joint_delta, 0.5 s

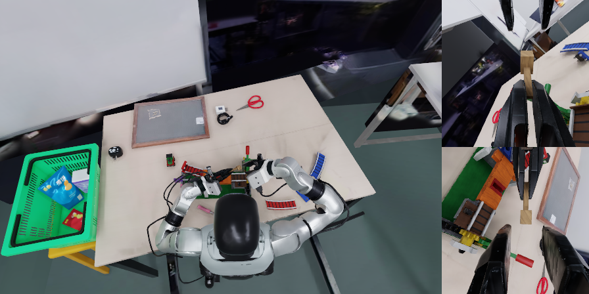R joints -59 -71 23 -35 23 22 64, 258 -44 246, 32 68 -66, 61 39 69, 28. L joints -10 38 -11 -29 -6 -8 -36, 267 15 208, 44 -90 8, -62 -36 -70, 5. Camera -153 31 1095, 51 2 -86, -1 -100 -2

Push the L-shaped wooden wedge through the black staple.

R502498495504496507495499 L499501503504498500499495
